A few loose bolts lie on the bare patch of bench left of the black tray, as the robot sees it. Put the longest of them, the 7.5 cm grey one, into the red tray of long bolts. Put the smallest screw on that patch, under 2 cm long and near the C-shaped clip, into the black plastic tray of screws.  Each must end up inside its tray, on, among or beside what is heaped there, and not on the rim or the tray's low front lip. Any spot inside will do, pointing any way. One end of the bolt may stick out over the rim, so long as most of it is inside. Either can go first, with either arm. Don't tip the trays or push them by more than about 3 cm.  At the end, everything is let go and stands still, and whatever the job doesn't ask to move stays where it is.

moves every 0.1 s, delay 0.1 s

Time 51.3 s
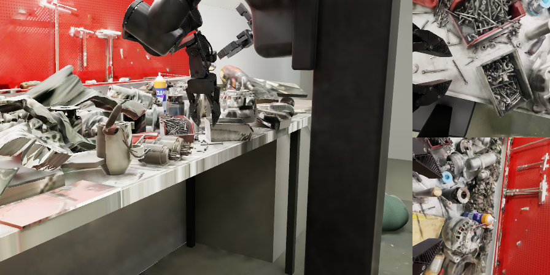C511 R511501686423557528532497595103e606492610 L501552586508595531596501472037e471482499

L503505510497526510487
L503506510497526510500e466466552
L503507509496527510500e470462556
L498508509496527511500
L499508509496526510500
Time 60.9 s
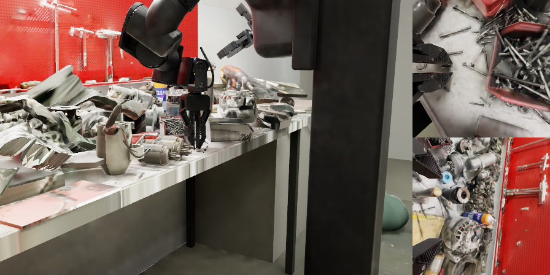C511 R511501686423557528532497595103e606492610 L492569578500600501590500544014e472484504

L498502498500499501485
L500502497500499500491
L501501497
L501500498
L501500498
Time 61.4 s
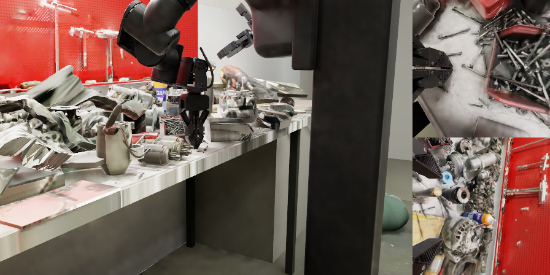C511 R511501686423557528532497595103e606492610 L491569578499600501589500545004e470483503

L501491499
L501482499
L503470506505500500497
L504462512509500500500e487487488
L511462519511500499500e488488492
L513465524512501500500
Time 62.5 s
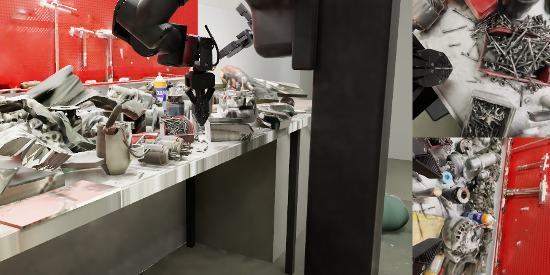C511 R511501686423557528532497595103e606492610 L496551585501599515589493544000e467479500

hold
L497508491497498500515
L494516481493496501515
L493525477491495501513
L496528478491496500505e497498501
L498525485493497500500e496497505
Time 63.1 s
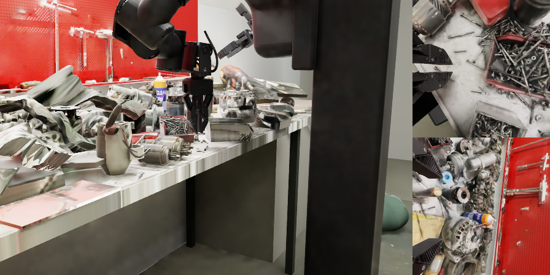C511 R511501686423557528532497595103e606492610 L494558579499600506587497549013e468480499

L497519492495498501500
L498510499497499500500
L501503500
hold
hold
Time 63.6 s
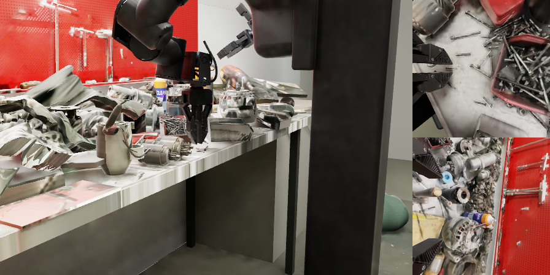C511 R511501686423557528532497595103e606492610 L493564576499600500586500552013e467480501

hold
L500504500
L500507500
L500508500
L501505500
L501505499e495496503
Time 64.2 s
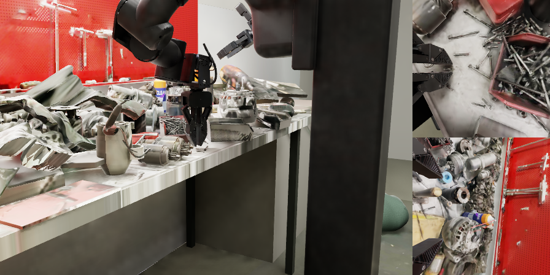C511 R511501686423557528532497595103e606492610 L493566576499600500586501552013e467480502

L502506499e495496503
L498506499
L497505500
L499505500
L500503501500500501486
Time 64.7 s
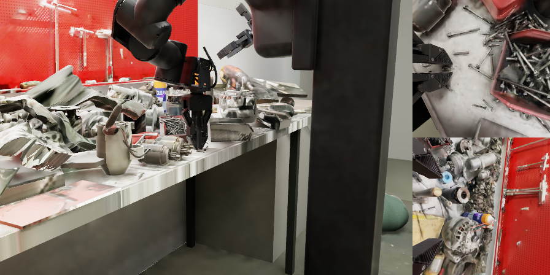C511 R511501686423557528532497595103e606492610 L493569576500600500586500551013e466479503

L500502500500500501486
L500500499500499500491
Le497498501
hold
hold
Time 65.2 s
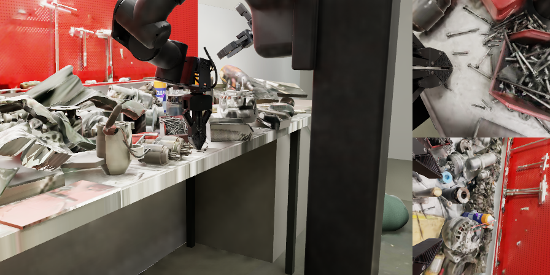C511 R511501686423557528532497595103e606492610 L493569576499600500585500552004e466479503

hold
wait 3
L501491500
L501482501
L503470509505501500497
L504462514510500500497
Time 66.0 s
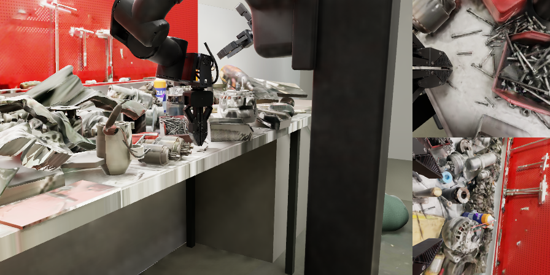C511 R511501686423557528532497595103e606492610 L494564576500600501586500552004e465478502

L509461521512500499497
L513464526512500499497e494493498
L511479518508500499497e495496502
L503493506
hold
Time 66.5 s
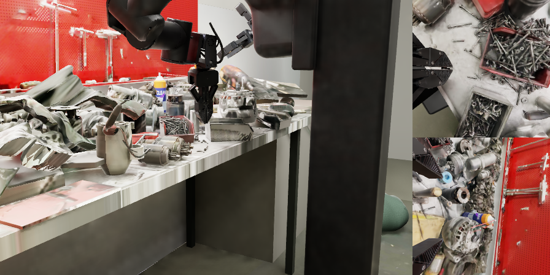C511 R511501686423557528532497595103e606492610 L498549585501599517586490551004e462475500

hold
hold
L507490513
L515481526502500500497
L526479542505501500497
L529482548505500500497
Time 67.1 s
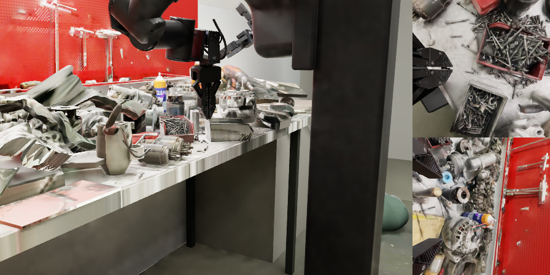C511 R511501686423557528532497595103e606492610 L502545591500598518585490551004e463476506

L533492551505501499497e508507550
L533501551505501499497e509504551
L526514543504501500497
L523523537503501500497
L515529523502500500497
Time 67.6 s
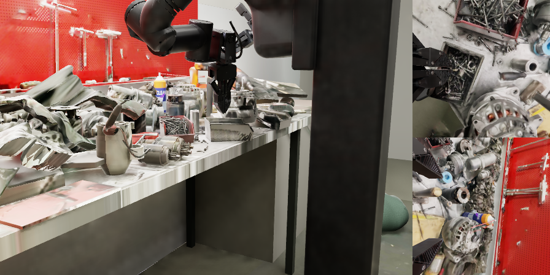C511 R511501686423557528532497595103e606492610 L515546614501597526585486550004e468480525

L512529514
L506524505e505502507
L505516503e502500506
L501507502500501500514
L500502501500500500512
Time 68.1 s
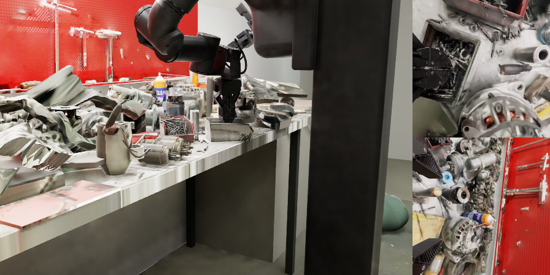C511 R511501686423557528532497595103e606492610 L518557620501596527585485550004e472482531

L500500501500500500509
hold
hold
hold
hold
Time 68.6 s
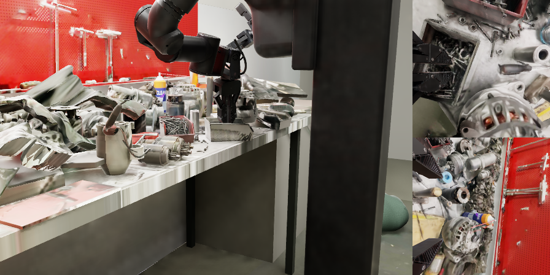C511 R511501686423557528532497595103e606492610 L518557620501596527585485550013e472482531

hold
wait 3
L500485494502500500500
L499469489503500500500
L496461484504500499500
L494460483505500500500
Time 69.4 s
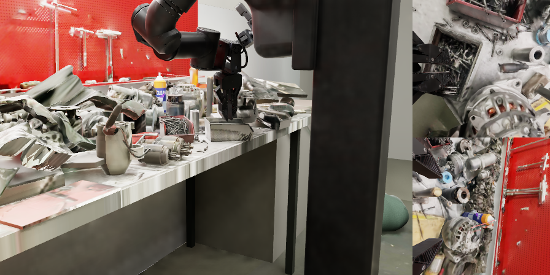C511 R511501686423557528532497595103e606492610 L519549617502595530586483549013e470482528

L492468484504499500531
L495476486502499500531
L495488492501499500524e490492493
L498496498501500500509e493494499
L497500499
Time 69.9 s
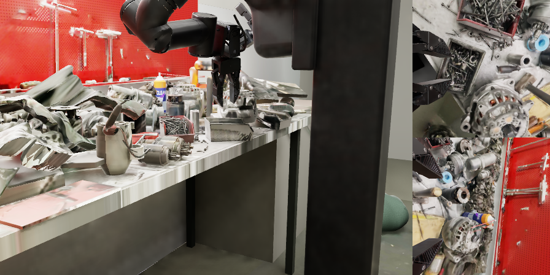C511 R511501686423557528532497595103e606492610 L517537611502594534585481548043e465479520

hold
hold
hold
hold
hold
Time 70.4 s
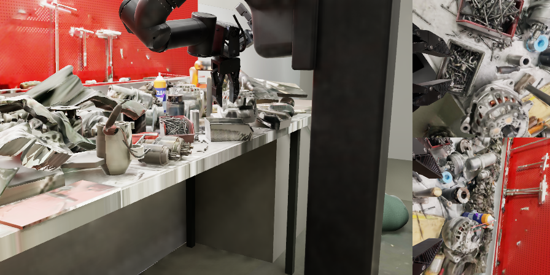C511 R511501686423557528532497595103e606492610 L517537611502594534586481548044e465478521

hold
hold
hold
hold
hold
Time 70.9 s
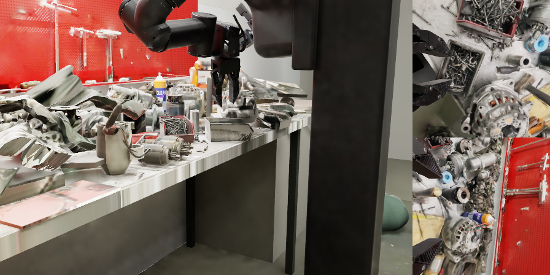C511 R511501686423557528532497595103e606492610 L517537611502594534586481548044e464478520

hold
hold
hold
hold
hold
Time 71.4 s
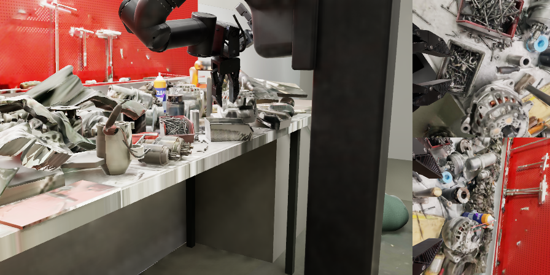C511 R511501686423557528532497595103e606492610 L517537611502594534586481548044e464478520

done
